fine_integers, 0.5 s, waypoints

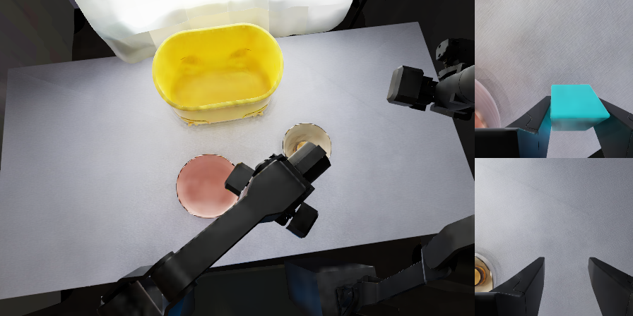R 375 -387 222, 23 -9 -97, -35 -94 1, 33. L 234 -79 84, 3 -4 -100, -64 -77 1, 24. Camera 157 -4 757, 27 -3 -96, -10 -99 0
37463,-38696,22243,30207,-5384,3755,3272,23439,-7876,8387,29318,-10557,658,2402

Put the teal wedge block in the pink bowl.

37458,-38663,22268,30209,-5400,3787,3368,22782,-354,13608,29429,-9774,1303,1652
